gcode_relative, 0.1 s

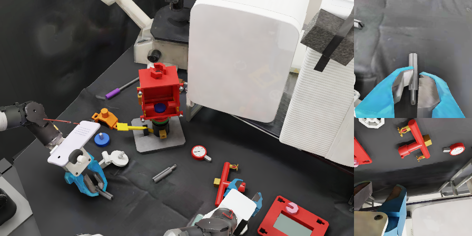R 359 -341 152, 74 12 -66, -2 99 16, 41. L 202 47 16, 1 -63 -78, -100 -1 0, 13. Camera -191 -482 1119, 53 34 -78, 54 -84 0

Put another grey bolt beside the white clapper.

T1 G91 G1 X0.0 Y0.0 Z0.0 A0.0 B0.0 C0.0 S42.1
T2 G91 G1 X0.0 Y0.0 Z0.0 A0.0 B0.0 C0.0 S22.7
